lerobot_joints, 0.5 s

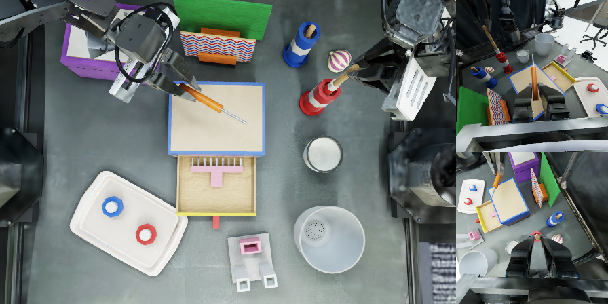R joints -40 -34 40 13 51 -18, 164 -216 230, 22 53 -82, 91 -42 -3, 10. L joints 42 7 24 -69 61 110, 139 42 182, -46 -74 -50, -85 53 0, 12. Camera -5 -1 700, 8 -3 -100, 0 -100 3
{"right_j1.pos": -39.5, "right_j2.pos": -34.2, "right_j3.pos": 39.6, "right_j4.pos": 12.6, "right_j5.pos": 50.9, "right_j6.pos": -18.2, "right_grip.pos": 16, "left_j1.pos": 42.3, "left_j2.pos": 6.8, "left_j3.pos": 23.9, "left_j4.pos": -69.4, "left_j5.pos": 61.1, "left_j6.pos": 109.9, "left_grip.pos": 20}

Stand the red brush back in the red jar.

{"right_j1.pos": -40.1, "right_j2.pos": -33.2, "right_j3.pos": 47.9, "right_j4.pos": 16.1, "right_j5.pos": 41.4, "right_j6.pos": -23.0, "right_grip.pos": 0, "left_j1.pos": 42.3, "left_j2.pos": 6.8, "left_j3.pos": 23.9, "left_j4.pos": -69.4, "left_j5.pos": 61.1, "left_j6.pos": 109.9, "left_grip.pos": 0}
